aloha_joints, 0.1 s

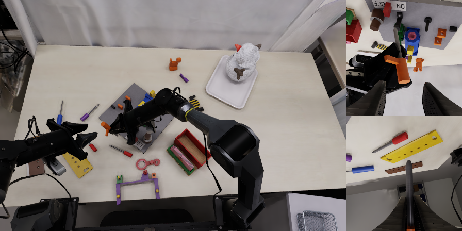R joints 39 120 -81 69 54 83, 258 124 149, -21 79 -58, -98 -14 16, 6. L joints 11 56 -28 -60 54 -98, 225 188 215, 51 -61 -61, 67 72 -16, 37. Camera -3 0 859, 41 -11 -91, -2 -99 11
[0.193, 0.986, -0.489, -1.047, 0.950, -1.714, 0.37, 0.688, 2.098, -1.413, 1.205, 0.946, 1.444, 0.06]

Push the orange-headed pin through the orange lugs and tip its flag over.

[0.228, 0.999, -0.477, -1.107, 0.988, -1.799, 0.36, 0.688, 2.098, -1.414, 1.205, 0.946, 1.444, 0.00]
